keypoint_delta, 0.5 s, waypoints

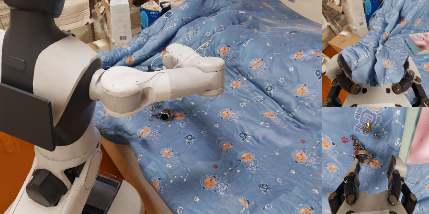R 21 947 1109, -16 98 13, 44 -5 90, 66. L -379 826 1298, 52 25 82, 85 -3 -53, 126. Camera 1041, 0 67 74, 100 0 0

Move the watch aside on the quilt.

R499517478510500479501505493
